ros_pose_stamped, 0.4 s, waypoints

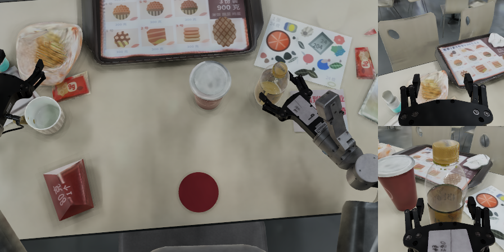R 439 -194 99, 79 60 -12, 60 -80 -1, 70. L 466 321 244, 93 -28 -26, -29 -96 -2, 70. Camera 113 17 1078, 25 -1 -97, -5 -100 0
right_pose: {position: {x: 0.4391, y: -0.1945, z: 0.0992}, orientation: {x: -0.711, y: -0.236, z: -0.627, w: 0.212}}
right_gripper: {position: 0.0698}
left_pose: {position: {x: 0.4664, y: 0.3209, z: 0.2445}, orientation: {x: 0.784, y: -0.122, z: 0.603, w: 0.082}}
left_gripper: {position: 0.0698}

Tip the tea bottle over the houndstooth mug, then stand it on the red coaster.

right_pose: {position: {x: 0.4490, y: -0.1873, z: 0.0959}, orientation: {x: -0.711, y: -0.238, z: -0.627, w: 0.212}}
